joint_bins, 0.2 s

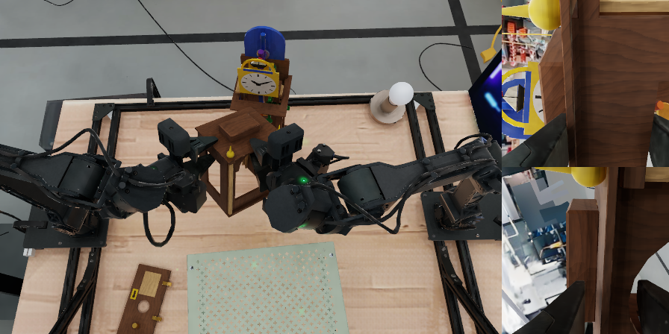R joints 16 105 108 -38 65 139, 28 13 387, 77 58 -25, -36 8 -93, 23. L joints -16 75 77 -32 -53 52, 34 92 379, 62 -72 -31, -37 8 -93, 34. Camera -287 1 1009, 41 3 -91, -1 -100 -4

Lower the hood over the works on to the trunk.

139 122 131 108 134 134 74 128 128 128 128 128 128 0
